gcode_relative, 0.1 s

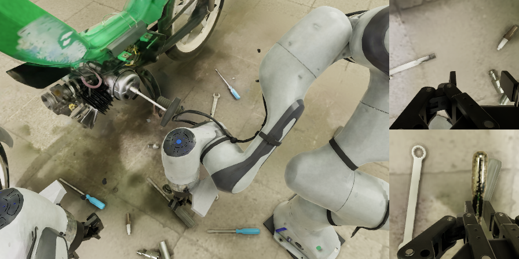R 265 -42 94, -4 2 -100, -35 94 3, 18. L 298 244 196, 0 0 -100, 14 -99 0, 59. Camera 50 86 904, 42 -33 -85, -61 -79 0

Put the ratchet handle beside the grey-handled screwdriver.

T1 G91 G1 X2.2 Y16.0 Z-7.3 A-0.1 B-0.1 C-1.9 S0.0
T2 G91 G1 X0.0 Y0.0 Z0.0 A0.0 B0.0 C0.0 S59.0
